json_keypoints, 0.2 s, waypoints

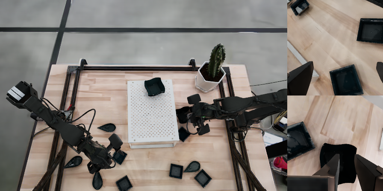R 26 -191 116, 21 52 -83, 86 30 41, 17. L -189 152 117, -22 -57 -79, -67 68 -30, 75. Camera -305 24 1040, 43 0 -90, 1 -100 0
{"right": {"points": [1.1, -252.5, 215.9, 10.3, -196.2, 108.7, 42.6, -184.9, 123.9]}, "left": {"points": [-162.5, 220.4, 211.8, -221.3, 183.8, 102.9, -157.7, 119.5, 131.4]}}

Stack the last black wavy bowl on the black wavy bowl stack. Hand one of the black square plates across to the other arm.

{"right": {"points": [-3.0, -256.6, 209.2, 6.1, -201.2, 101.4, 39.3, -189.8, 116.9]}, "left": {"points": [-171.6, 216.3, 203.4, -232.7, 183.7, 94.7, -170.4, 117.8, 120.2]}}
